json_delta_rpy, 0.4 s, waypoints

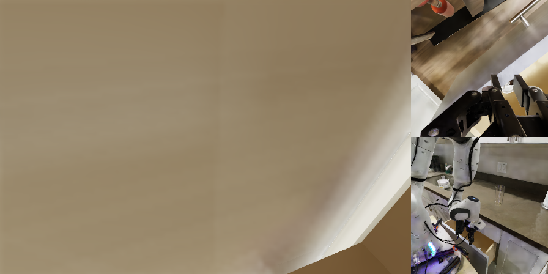R 243 -84 -167, -11 3 -99, 51 86 -3, 23. Camera 294 -947 997, 14 81 -58, 99 -17 0

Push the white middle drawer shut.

{"arm": {"position": {"x": -34.4, "y": 9.6, "z": -33.9}, "rotation": {"roll": 3.7, "pitch": 7.5, "yaw": -1.5}, "grip": 0.00}}
